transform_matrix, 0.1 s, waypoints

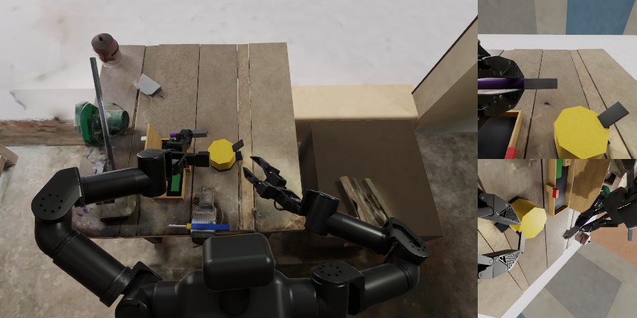R 464 -56 210, 76 57 -33, 65 -56 51, 43. L 582 180 227, 79 -14 -60, -61 1 -80, 18. Camera 17 -13 1265, 41 0 -91, -1 -100 0
right matrix: -0.108 0.647 0.755 0.464 0.599 -0.564 0.568 -0.056 0.793 0.514 -0.327 0.210; gripper: 0.043
left matrix: -0.117 -0.605 0.787 0.582 -0.990 0.007 -0.141 0.180 0.080 -0.796 -0.600 0.227; gripper: 0.018

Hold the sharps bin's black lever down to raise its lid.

right matrix: -0.321 0.615 0.720 0.431 0.623 -0.435 0.650 -0.065 0.713 0.658 -0.244 0.205; gripper: 0.044
left matrix: 0.085 -0.624 0.777 0.581 -0.977 -0.204 -0.057 0.189 0.194 -0.754 -0.627 0.215; gripper: 0.000
